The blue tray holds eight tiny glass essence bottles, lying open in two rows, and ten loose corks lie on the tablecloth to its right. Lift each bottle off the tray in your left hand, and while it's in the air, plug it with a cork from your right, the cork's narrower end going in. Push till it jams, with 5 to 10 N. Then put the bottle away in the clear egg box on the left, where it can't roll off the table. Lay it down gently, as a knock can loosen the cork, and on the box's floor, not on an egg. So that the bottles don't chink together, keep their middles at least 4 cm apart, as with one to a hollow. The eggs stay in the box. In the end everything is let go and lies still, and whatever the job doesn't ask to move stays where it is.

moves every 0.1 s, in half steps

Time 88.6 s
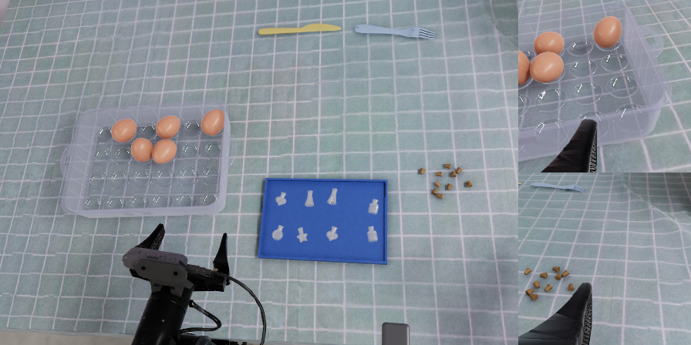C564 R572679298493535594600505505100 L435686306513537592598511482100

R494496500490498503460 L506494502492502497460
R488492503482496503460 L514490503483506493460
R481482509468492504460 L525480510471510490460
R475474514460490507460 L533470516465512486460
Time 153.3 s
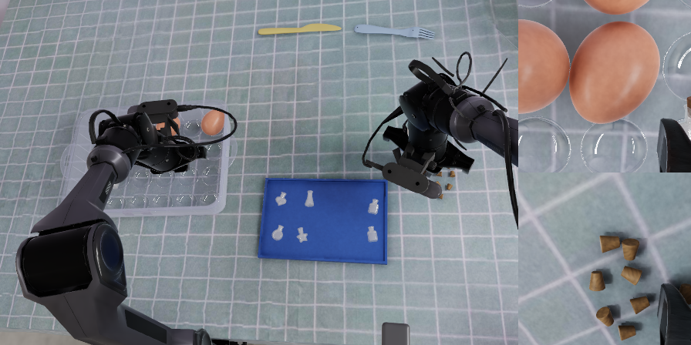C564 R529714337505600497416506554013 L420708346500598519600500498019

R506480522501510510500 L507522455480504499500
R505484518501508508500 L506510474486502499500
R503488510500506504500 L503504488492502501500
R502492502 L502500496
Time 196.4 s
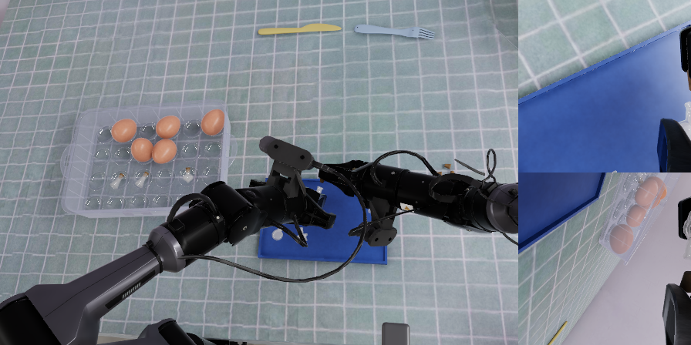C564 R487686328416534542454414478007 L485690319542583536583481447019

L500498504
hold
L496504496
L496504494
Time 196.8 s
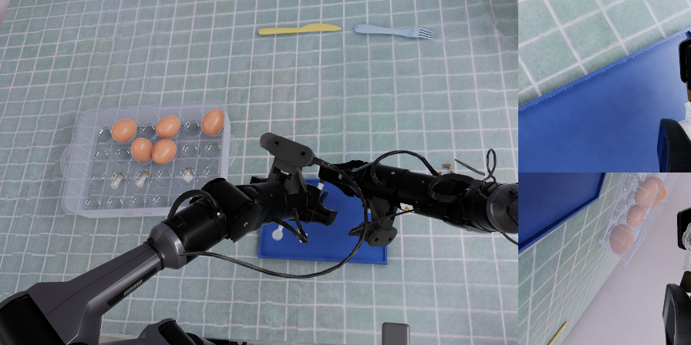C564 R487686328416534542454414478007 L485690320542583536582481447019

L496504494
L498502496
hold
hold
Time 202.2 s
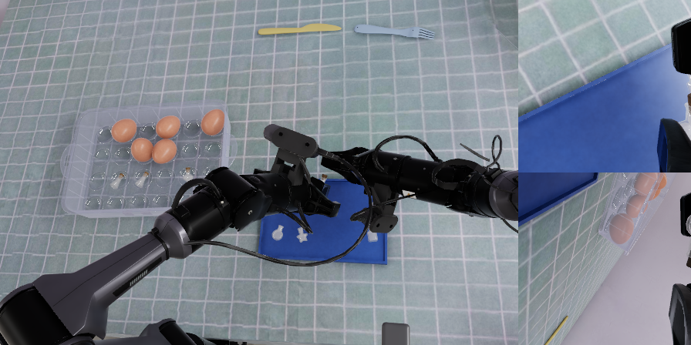C564 R488685332416534542455413479000 L486689322542584535582481447019

hold
R495502490
R491506483
R488510479
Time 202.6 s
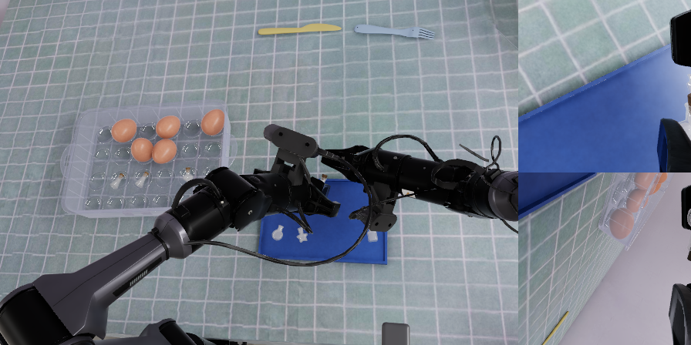C564 R488684333416533544455413480000 L486689322542584535582481447019

R488514473 L500500502
R490514471 L502498504
R492512472 L502498504
R490510475 L502498506
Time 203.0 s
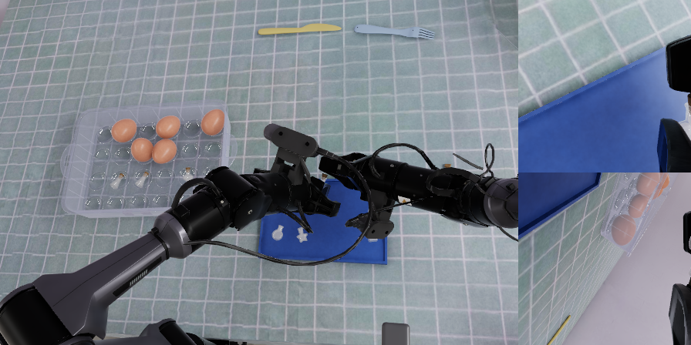C564 R487686331417534544454413480000 L486688322542584535582481447019

R490508475 L503498508
R490508477 L505498510
R492508474 L507498510
R492508474500494500500 L507498510
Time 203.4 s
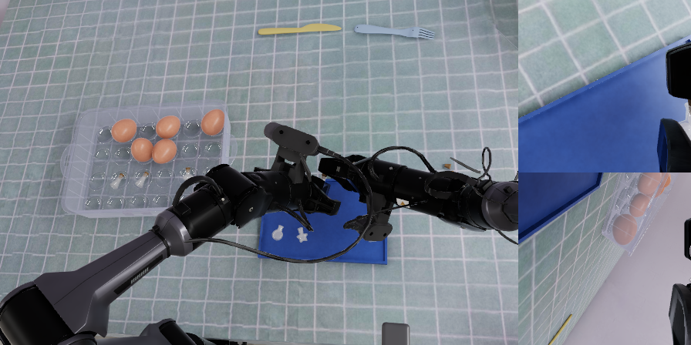C564 R486686331417534545454413481000 L486688323541585534583482447019

R490508475500492500500 L505496508
R490506475500492500500 L505496508
R490506475500492500500 L507496508
R490506475500492498500 L507496508
R490506475500492498500 L507496508
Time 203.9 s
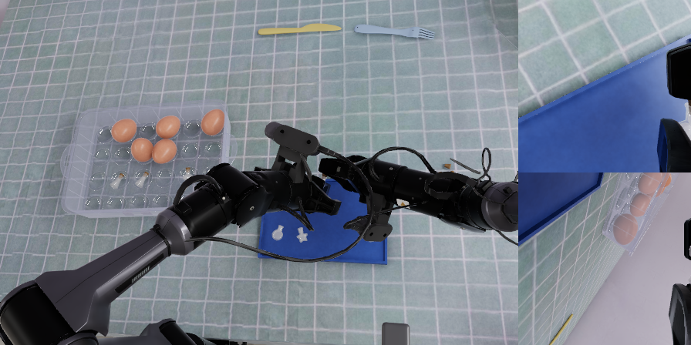C564 R487686331417534545454413481000 L486689323541585533583482447019

R492506476500494500500 L505496508
R490504479500494500500 L505494508
R491502481500494500500 L505492508
R491500485500494500500 L505492510
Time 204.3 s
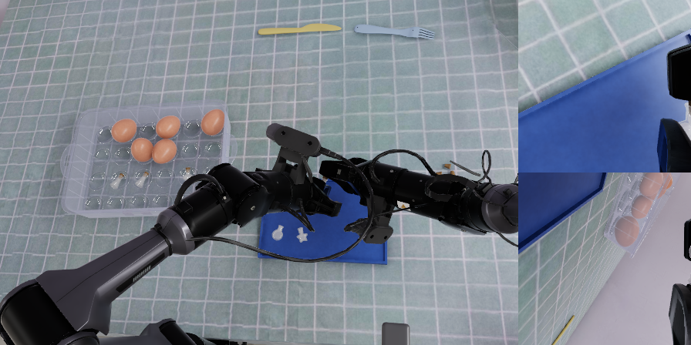C564 R487687330417534545454413481000 L487689322540586532582481447019

R491500485 L505492510
R493500486 L505492510
R493500486 L505492510
R493500488 L505492510
R491498489 L505492510
R491498489 L505492510
R493498488 L505492510
R491498489 L505492510
R491498489 L505492510
R491498489 L505492510
R493500488 L505492510
R496494496 L500494502
R498492506 L498498496
R517484509 L468500500504494502500
R533474512 L436502504503490508500
R543468517 L420502508503488510500
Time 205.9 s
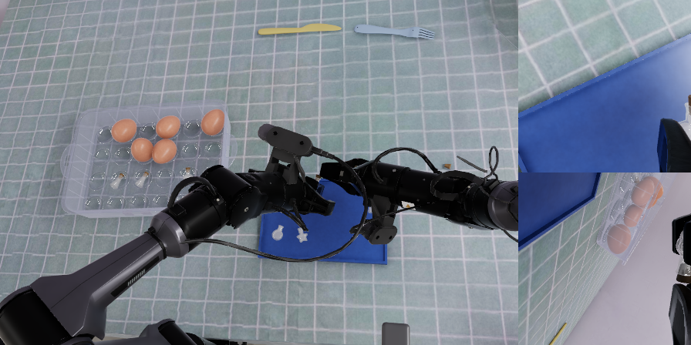C564 R487685327414534539456413478000 L482688324539585536585482450019

R554484520494512494513 L408506506499488514500
R562494530487524493513 L401516495491490519500
R567500535481534489508 L397524485486490523500
R559504538485532491500 L420526475483492519500
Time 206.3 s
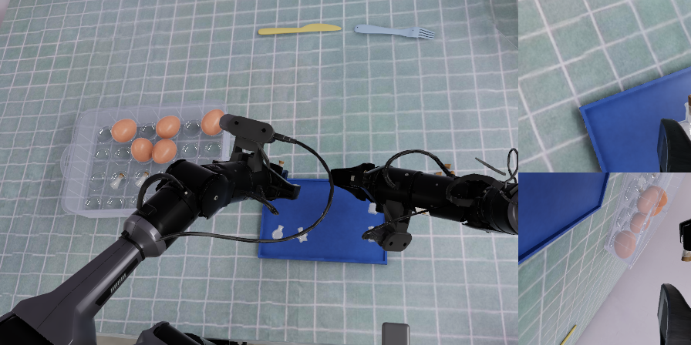C564 R492685324417539539452414484013 L468687329531586541590488458019

R555506540483532491500 L422526475481492519500
R551508539483534491500 L414524478481490519500
R553510536479536489500 L404522481479486519500
R547508535483534493500 L424516479483490515500
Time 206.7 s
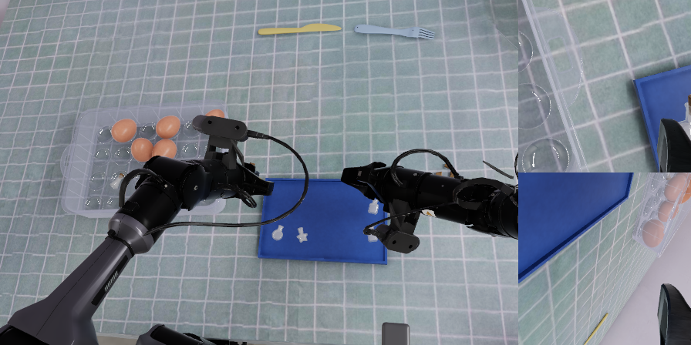C564 R497687325424548544446416496013 L456689330521590538594492466019

R544508533483534493500 L427514481481490513500
R546508533483534493500 L421514483479490513500
R548510533479536491500 L411514484475486516500
R544508531483532493500 L434518479477490512500
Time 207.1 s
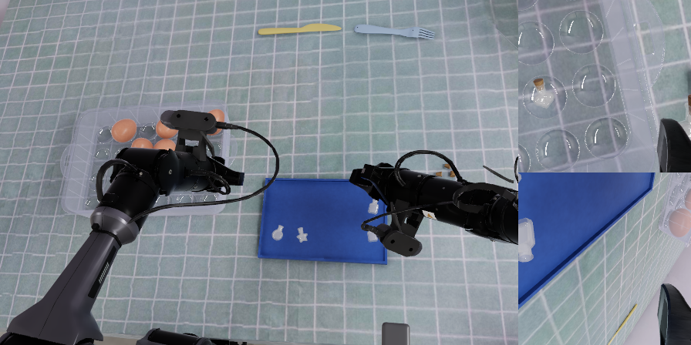C564 R500689325431555547442419508013 L443688333512593536597497475019

R542508529481532493500 L434522477475490510500
R542506531481534493500 L428522479473490510500
R544508531479536493500 L417520482469486510500
R538502533486532497500 L438520476472490506500
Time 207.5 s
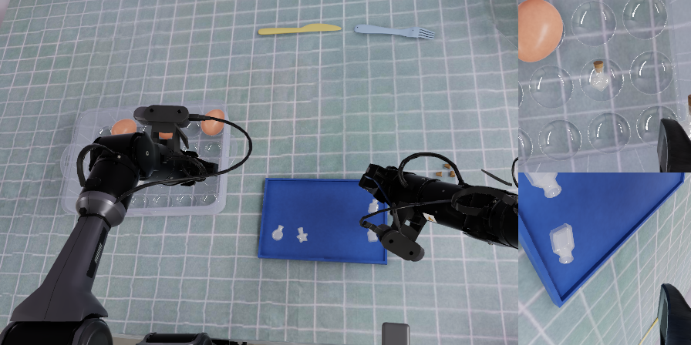C564 R504693324439563548439424522013 L430688335505595530599500484019

R540500533484536497500 L438520476470490504500
R544502533478540496500 L432520477470490504500
R540500531482536495500 L448520476472494502500
R542502531477540494500 L456522473472494500500
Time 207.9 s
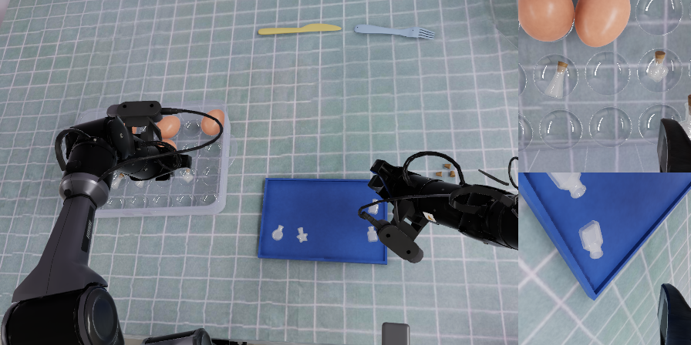C564 R507696324448571548439430537013 L419689337501597522600501492019

R544504527475542492500 L458526471470494500500
R548508527471548492500 L460532469468494500500
R552510524469550492500 L464534468468496498500
R550512523467552492500 L476534466470498498500
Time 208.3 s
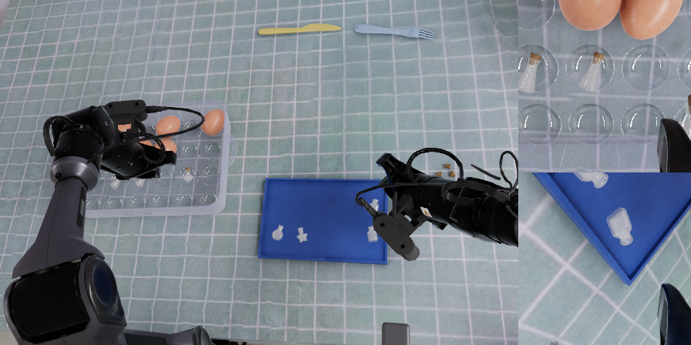C564 R512699325461580546444440557013 L411693338500599514600501497019

R550516521467552492500 L483534463470500498500
R549518517465552492500 L493534460472500498500
R549518515465550492500 L501534460472502498500
R547518515465550492500 L505534460474502498500
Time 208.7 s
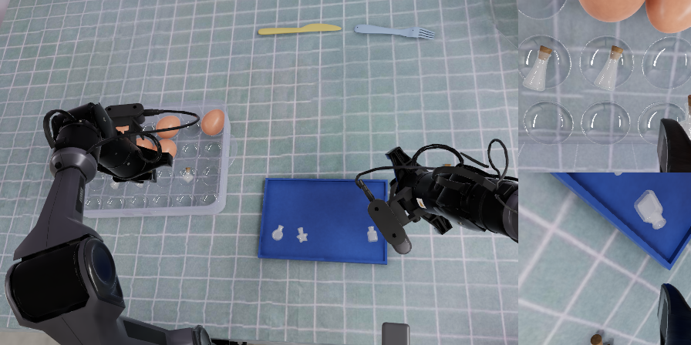C564 R517702324475589539454454576013 L408697337499600507600501498019

R547518513465552492500 L507534459474502498500
R549518515465552490500 L509532459474502498500
R549516513465552490500 L511532459474502498500
R549514511465552492500 L513530459474502498500
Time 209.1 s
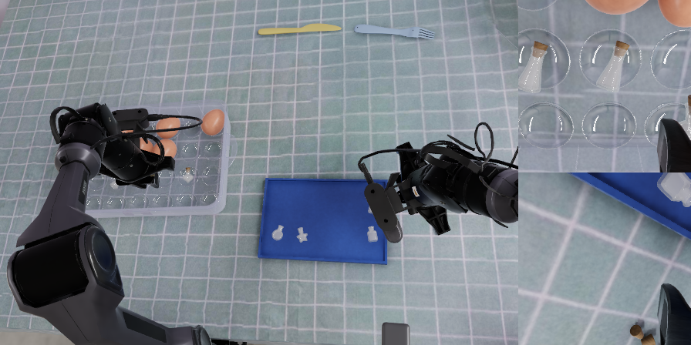C564 R521706324487595527469470590013 L408701336499600501600501497019

R547514511465554492500 L513530459474502498500
R545514509465552492500 L513526459476502498500
R543512507467550492500 L513522461480502497500
R537506507476540496500 L513516463482502499500
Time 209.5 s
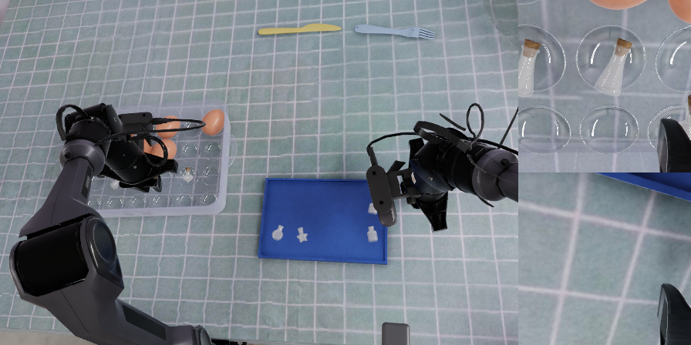C564 R525709324497599514487486598013 L408704335499600497600501497019

R533502508478536498500 L513516463482502499500
R531502508478536498500 L513518463482502497500
R529500508480534497500 L513518463484502497500
R529500508480532497500 L513518463484502497500
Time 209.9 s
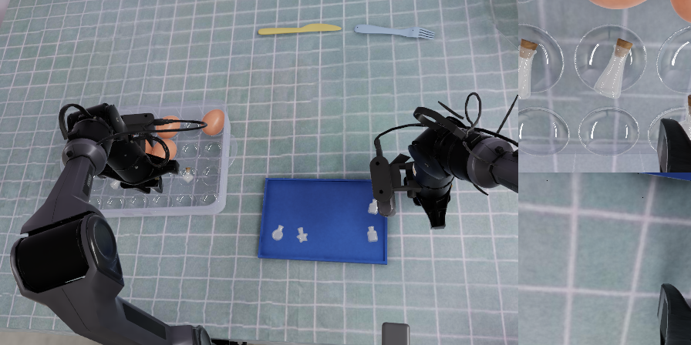C564 R528711323501600505498495600013 L408705335499600495600501497019

R527500508480530499500 L513520461484502497500
R523496508486572501500 L513520461484502497500
R519494509490614503500 L513520463484502497500
R517492509494644502500 L513520463484500497500
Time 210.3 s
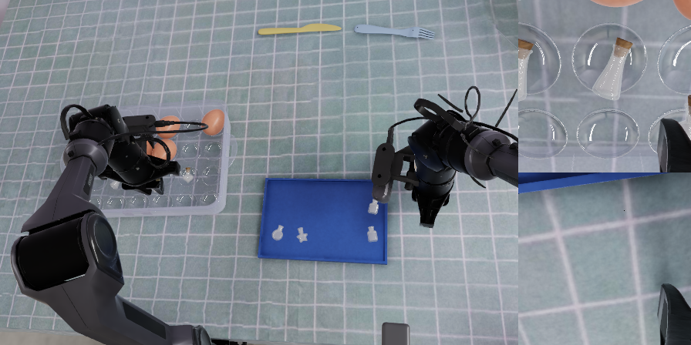C564 R529712323502600500534499594013 L408706335499600494600501497019

R515490511496654504500 L513520463484502497500
R515490511496658504500 L513516463486502497500
R517490511496658504500 L511514463486502499500
R517490511496658502500 L511512463486502499500
